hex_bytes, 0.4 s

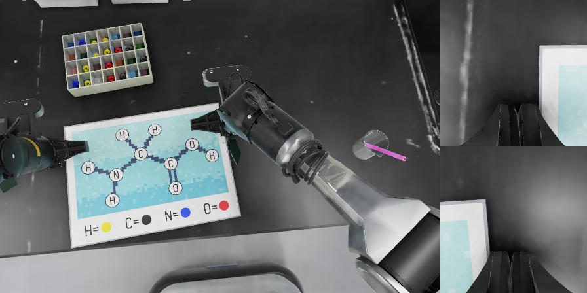R 46 616 225, -2 96 26, 99 -3 17, 0. L -299 618 156, -8 96 28, 98 3 18, 0. Camera 632, 4 96 27, 100 -4 0

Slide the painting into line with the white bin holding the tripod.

8018877E97CA80B832FFF82A8A67B67F5813816FFF
